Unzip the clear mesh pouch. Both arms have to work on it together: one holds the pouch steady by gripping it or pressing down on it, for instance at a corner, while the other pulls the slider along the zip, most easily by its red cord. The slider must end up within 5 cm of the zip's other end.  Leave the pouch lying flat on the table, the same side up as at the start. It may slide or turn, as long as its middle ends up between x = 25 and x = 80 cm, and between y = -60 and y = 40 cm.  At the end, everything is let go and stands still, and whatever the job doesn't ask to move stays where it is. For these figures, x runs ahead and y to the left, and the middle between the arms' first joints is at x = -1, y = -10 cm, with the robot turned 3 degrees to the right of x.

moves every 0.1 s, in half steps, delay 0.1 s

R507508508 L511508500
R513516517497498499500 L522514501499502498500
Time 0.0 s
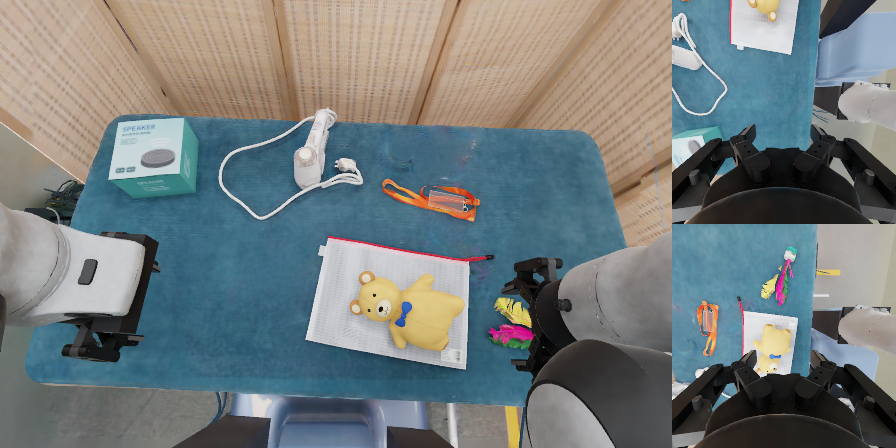C569 R562614259499600499494499400085e556528143 L436613268500600499496499400085e431528150

R532538541496496500500 L555536499500504494495
R552560564493494498500 L587560500498504490495
R572586591489490498489 L621586498498506488481
R587602608485488495489 L640604497497506486484
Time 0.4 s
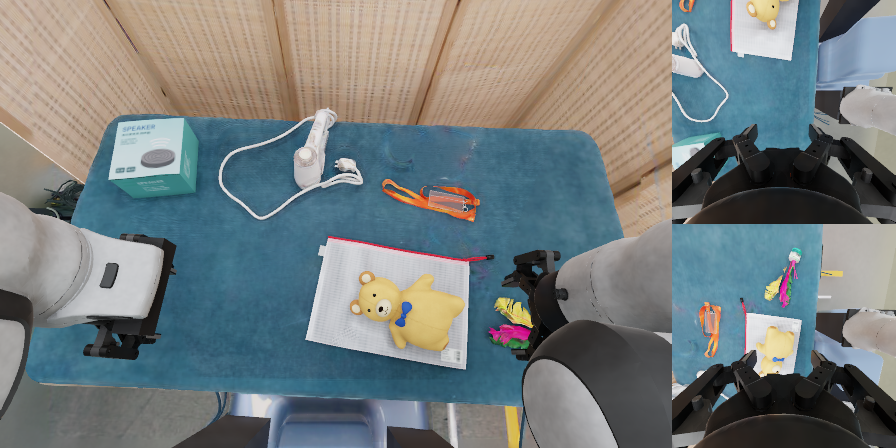C569 R565618264499600499495499400083e556525149 L443616268503600500494500400078e431528151

R594612621483488496483 L650612496496506484471
R594618627482486496491 L651616497496506484481
R595620629482486496484 L649616498494504485467
R596620631483486496492 L649614498494504485473
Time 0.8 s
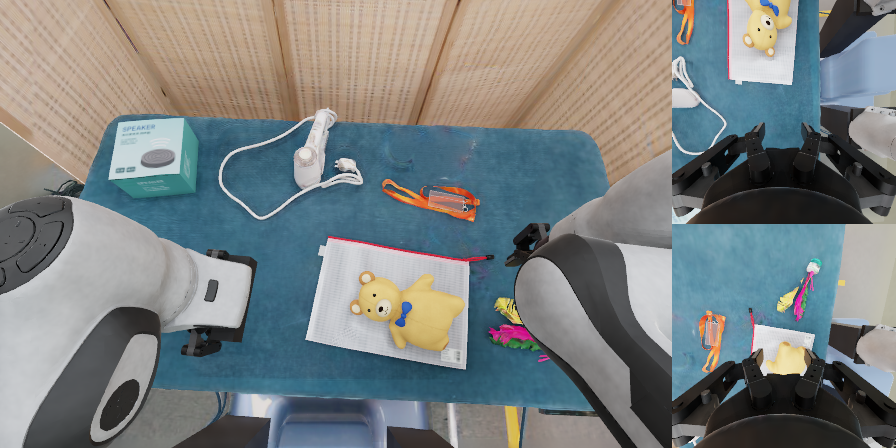C569 R577632278501600494500494400064e559520174 L465630268511599500489501401053e430524160

R592624626483486494484 L644622498494504485466
R590630622483486494491 L638628498494506485476
R577646604485486495486 L617648499493506488472
R566660591485484495493 L598662500493508488481
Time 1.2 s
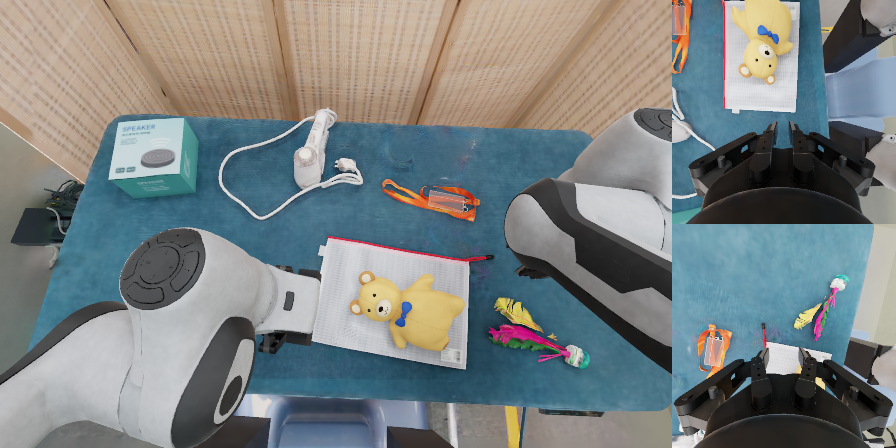C569 R589648294504599487506486401046e563524203 L486645267519598499486502401015e434520177

R546660562488488496495 L563664504494506489490
R530654540490490497500 L537660508495504493500
R520628525495492498500 L519640510
R514606516497494499500 L511618511
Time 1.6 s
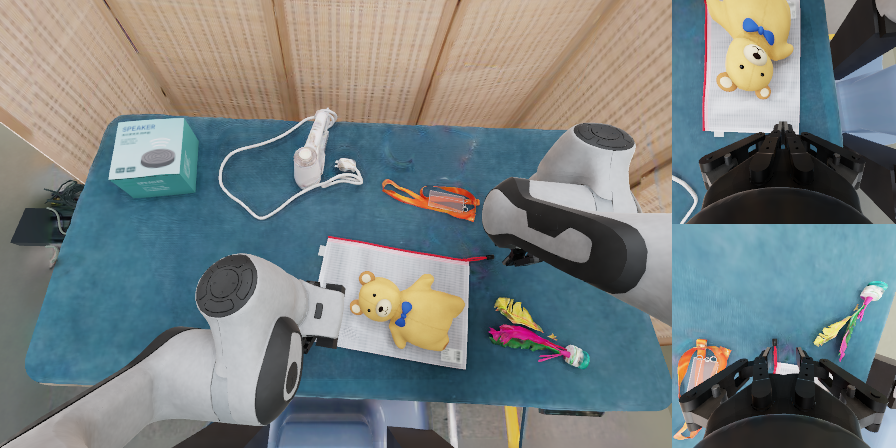C569 R594670302506598481510481402040e567534223 L495666266525597497484501401001e443521199

R511572513 L511588511
R511550511 L512564510
R511528511 L512540508
R510516509 L509524507
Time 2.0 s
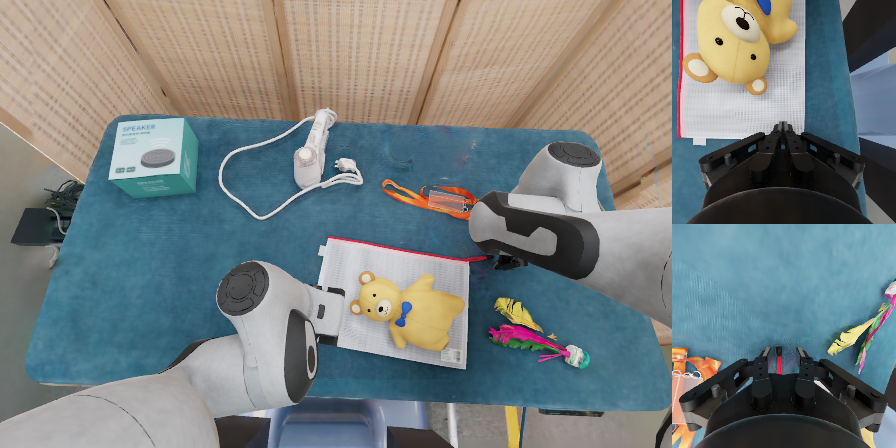C569 R595681303507598480511480403040e568539231 L495678266524597496483500401001e451525211

R509510507 L507514506
R509508507 L504512505
R508510505 L503512503
R508510504 L503512501
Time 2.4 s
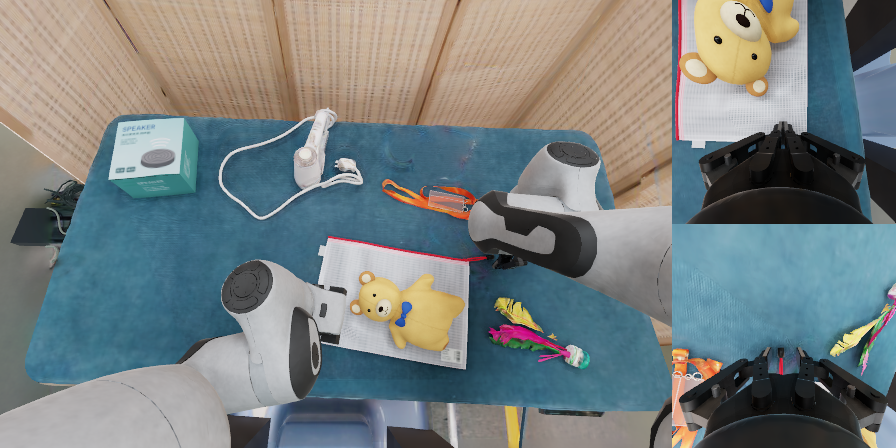C569 R595681303507598481511480403040e568540231 L496679267525597496483500401001e452526213

R505510502 L503512501
R503506501 L503510501
L501506502
hold
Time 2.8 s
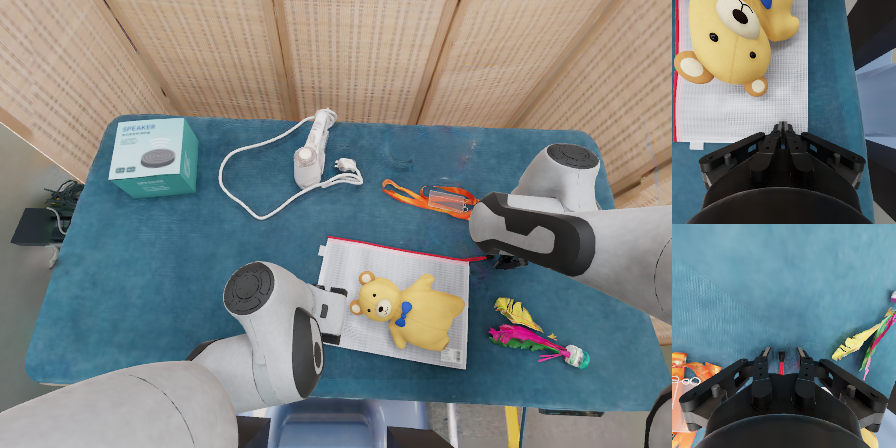C569 R596683304507598481512480403040e569541232 L496680267524597496483500402001e452527214

R496498501
hold
hold
hold
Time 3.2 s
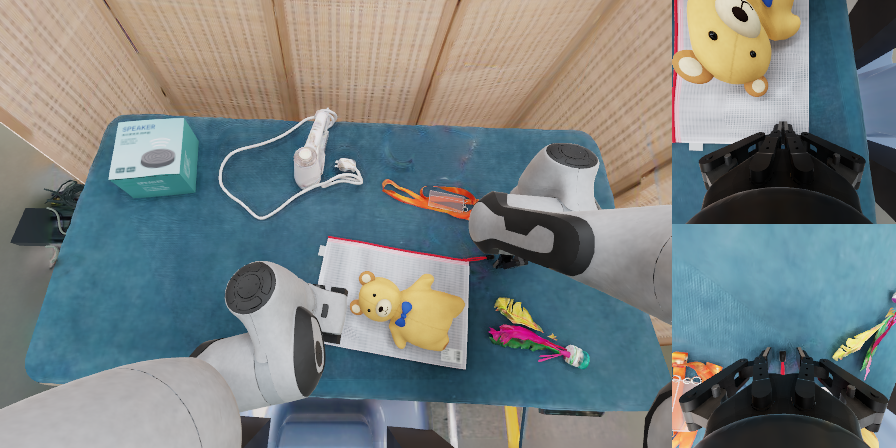C569 R596683304507598481512480403040e569541232 L496681267524597496483500402001e453527215

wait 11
L499502498
L499510498
L499516498
L499524498
L498526501
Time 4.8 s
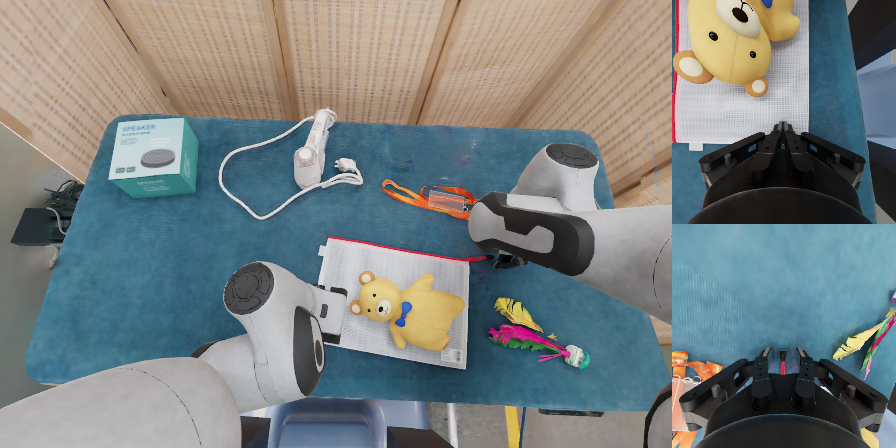C569 R596683304507598481512480403040e569541232 L496681267525597496483500402001e453527215

L498528501
L499524503
L501524504
L502524506
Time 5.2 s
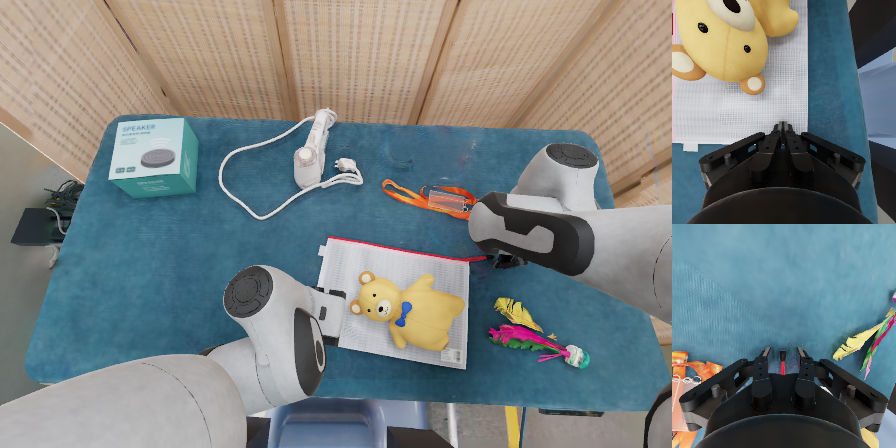C569 R596683304507598481512480403040e569541232 L496682266525597496483500402001e453528216

L505526507
L505528507
L505530507e507508512
L503532507e507508512
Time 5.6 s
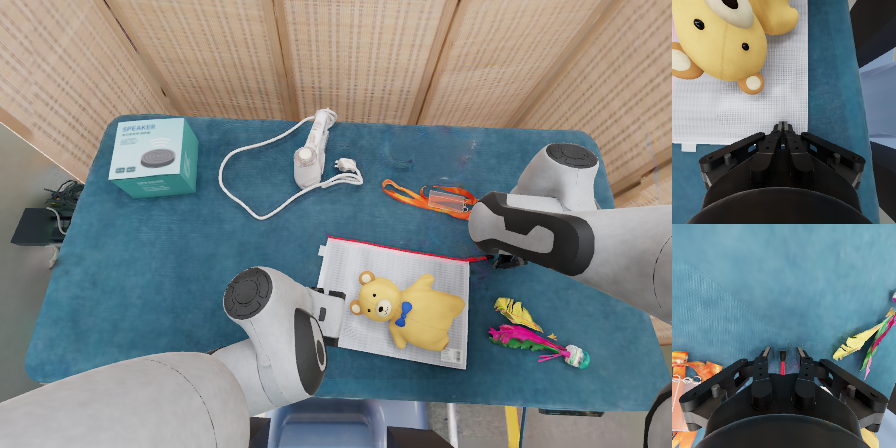C569 R596683304507598481512480403040e569541232 L495683266525597496483501402001e454528217

L505532507e507508512
L505534507e507508512
L505534507e507506512
L505534507e507506512
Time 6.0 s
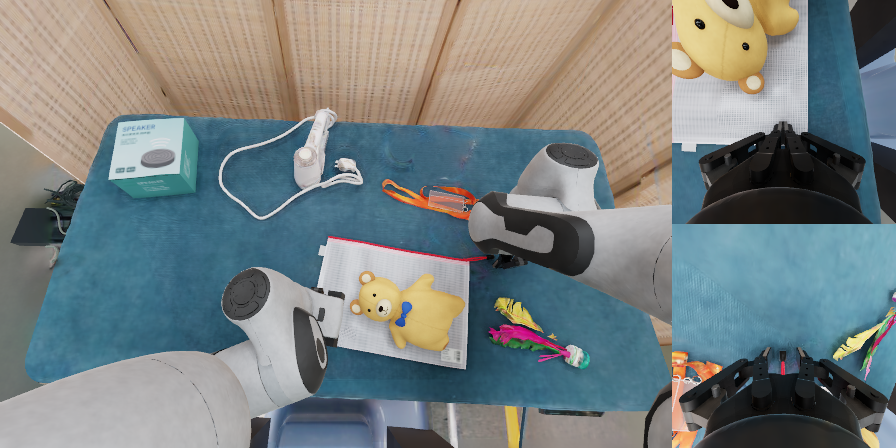C569 R596683304507598481512480403040e569541232 L496683266526596497483501401001e454528217

L505534507e506506511
R499498498500500500461 L504536505
R499498498500500500461 L504536505
R499498498500500500464 L502536506
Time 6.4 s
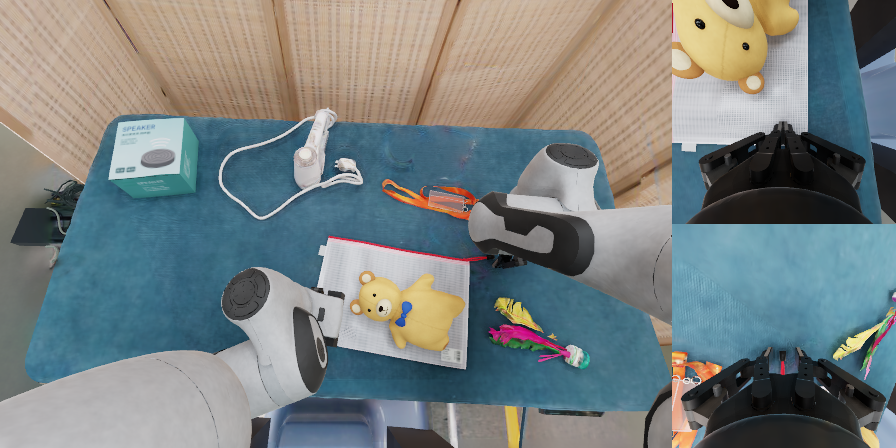C569 R596683304507598481512480403032e569541232 L496683266526596497483501401001e454528217

R500498500500500500473 L502536506
R500498500500500500482 L502536506
R500498500500500500490 L502538506
R500498500500500500491 L502538506
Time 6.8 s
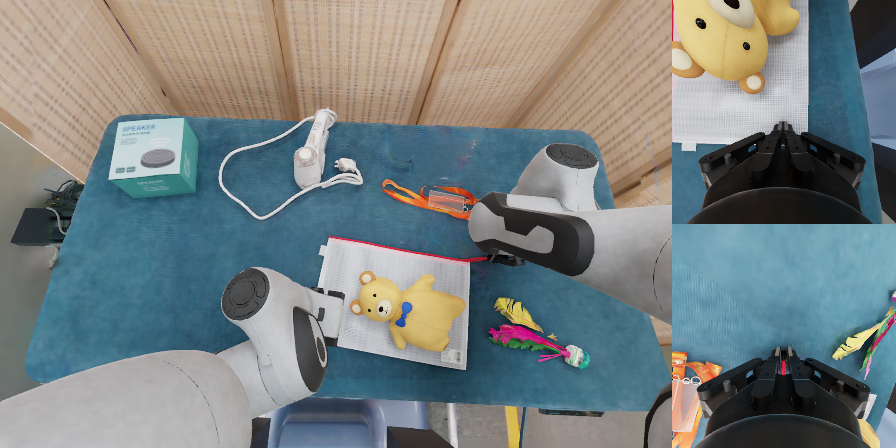C569 R596683304507598481511480403010e569541232 L496683267526596497483501402001e454528217

R500498500500500500491 L502538506
L502538506
L502536506
R492494501 L502536506
R486490503 L502536506
R468490506 L502536506
R452492507 L502536506
R425494511 L501536504498500505499
R407496513 L501538504498500505499
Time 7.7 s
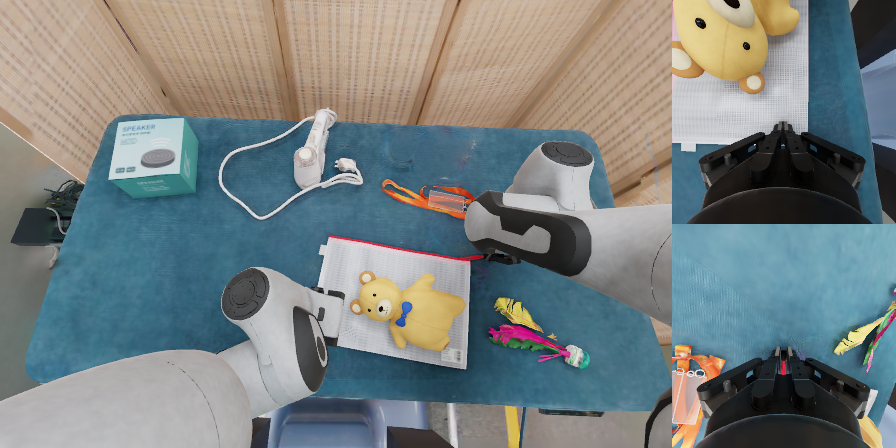C569 R593682305507598481511481403010e568540232 L496683267527596497483502402001e454528217

R387496517 L501538504498500505499
R375496519 L501538504498502505499
R370496518 L501538504498502505499
R368498519 L501538504498500505499
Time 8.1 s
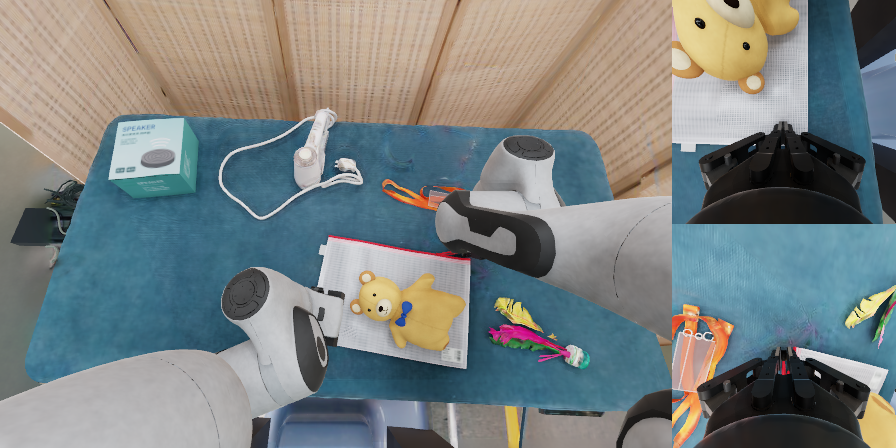C569 R577682308507598482511481402010e563540232 L496683267526596497483502402001e454528217

R369498521 L501538504498500505499
R369500521 L501538504498500505499
R368504524 L501536504498500505499
R366506524 L501534504498500505499
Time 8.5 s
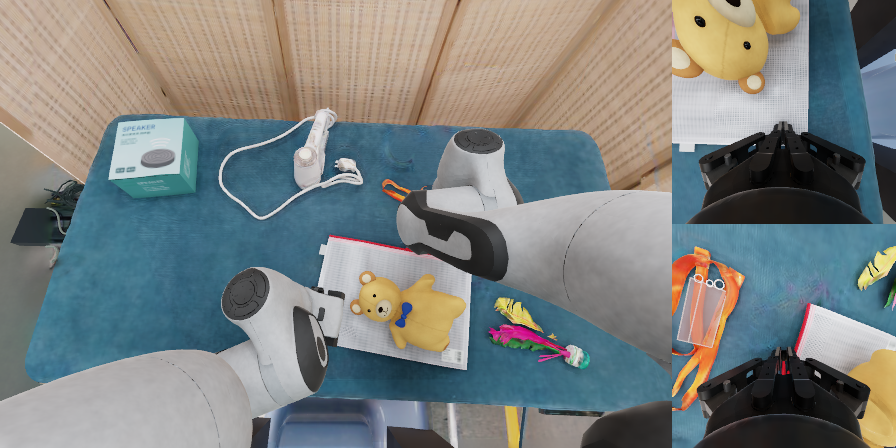C569 R559681310508598483511482402010e557540233 L496683267527596497483502402001e454528217

R365510527 L501532504498500505499
R362512526 L501530504498500505499
R360514526494500502491 L501528504498500505499
R360514526494500502491 L501528504498500505499
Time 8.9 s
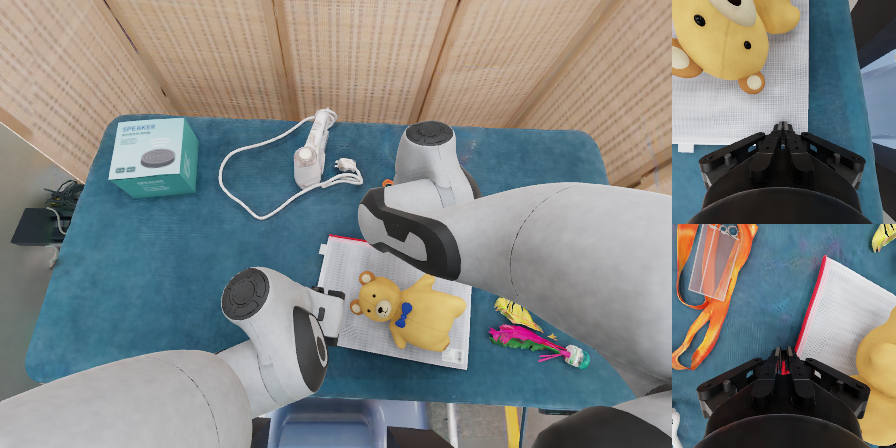C569 R541680314508598484511483402010e551542234 L496683267527596497483502402001e454528217

R374516523494500502491 L501526502496500506499
R387518518493500503491 L501524502496500506499
R415518512493502503491 L503524501496500506499
R435520509493502503491 L503522501496500506499
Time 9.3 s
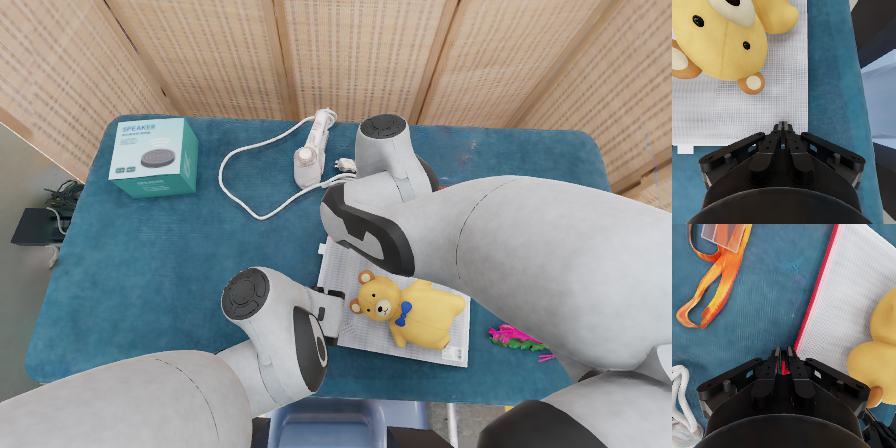C569 R525680317508598484512483402010e546545236 L496683267526596497483502402001e454528217

R459518505493502503491 L503522501496500506499
R473518502494502500491 L503520501
R481518501494502500491 L503520501
R483516500494502500491 L503522501
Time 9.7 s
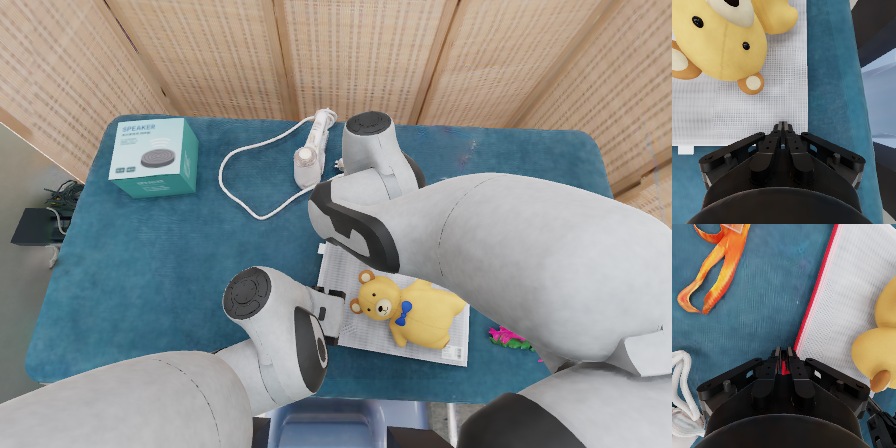C569 R520680318508598484512483402010e544547238 L496683267526597497482502402001e454528217

R483516500494502500491 L503522501
R483516500494502500491 L503522501
R485516499 L503522501
R489512500 L501524502
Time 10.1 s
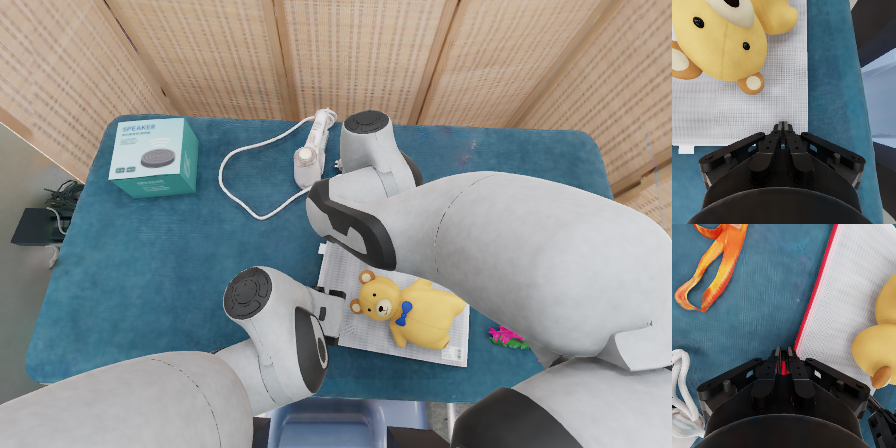C569 R519681318507598482512481403010e544548238 L496683267526597497482502402001e454528217

R497510497 L501526502
R501506497 L501528502
R505504496 L501530502
R506500498 L501534502
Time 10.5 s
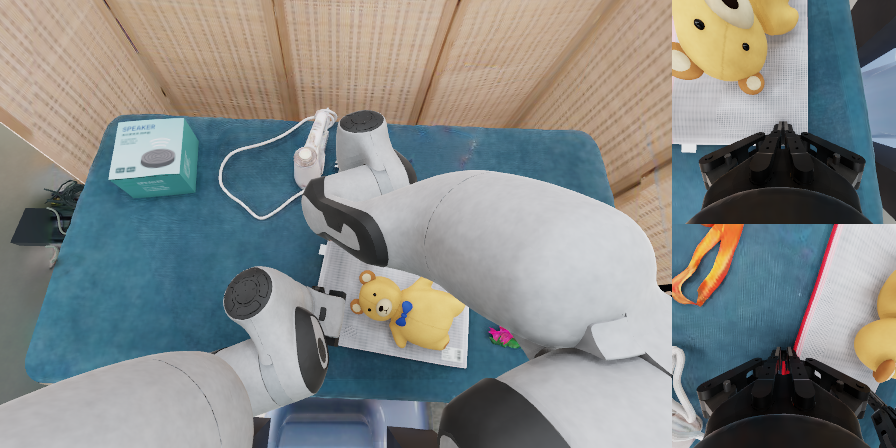C569 R518682318507598480512480403010e543549239 L496683267526597497482502402001e454528217

R504500499 L501536502
R504498499 L501538502e514514520
R504498499 L501540502e514514520
L501540502e514512520
L501542502e514512520
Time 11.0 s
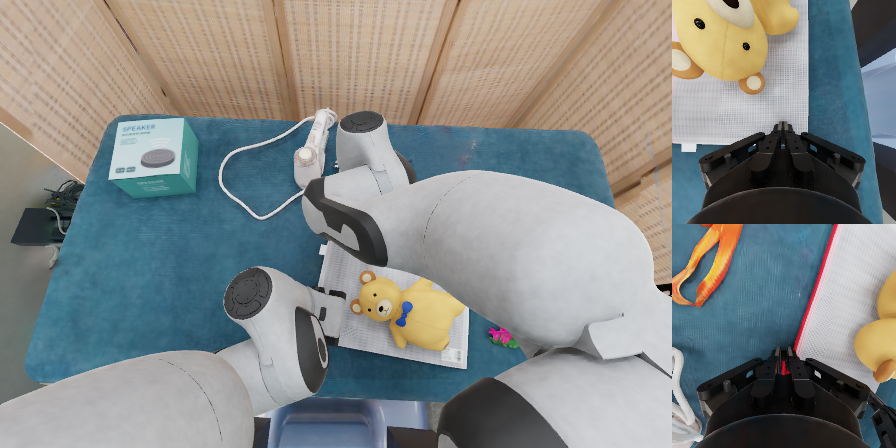C569 R518682318507598480511480403010e543549240 L496683267526597497482502402001e454528217

L501542502e514512520
L501542502e513512519
L501542502e513512519
L501542502e513512519
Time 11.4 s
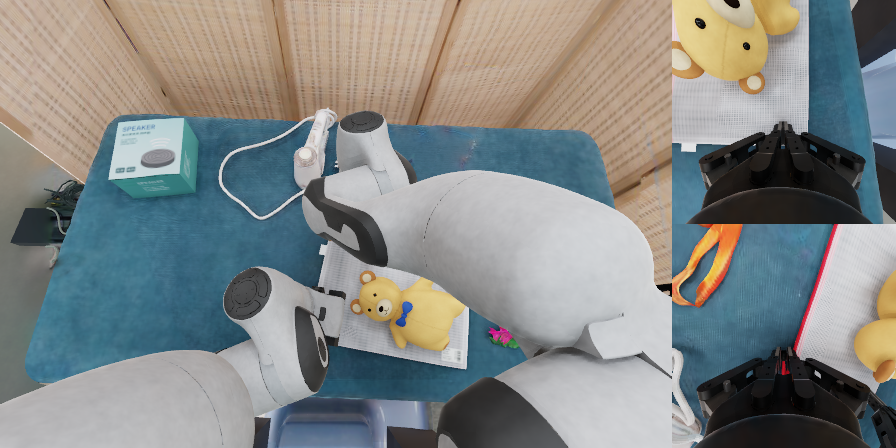C569 R518682318508598480511479403010e543549240 L496683267526597497483502402001e454528217

L501542502e513512519
R502496499501500502517 L501542502
R502496499501500502517 L501542502
R500486500501500502516 L501520502
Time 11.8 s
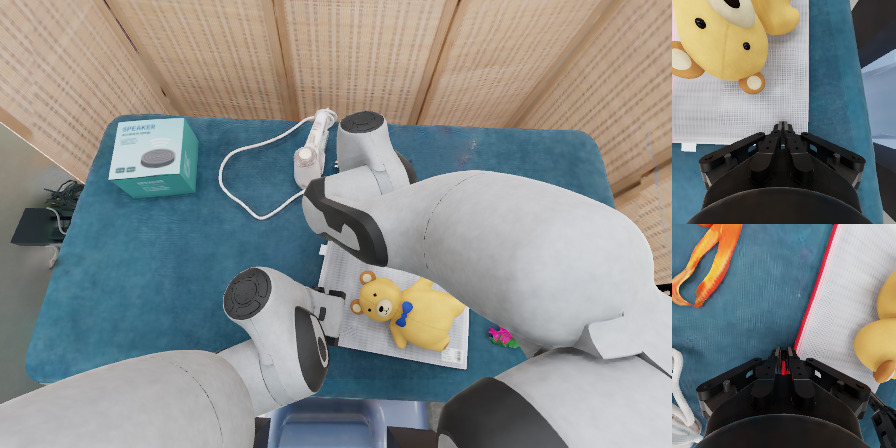C569 R518683318508598480511479403014e543549239 L496683267526597497483502402001e454528217

R498476505503500501508 L501498502
R497450514 L501454502
R494428517 L500412500
R490394525 L499372496
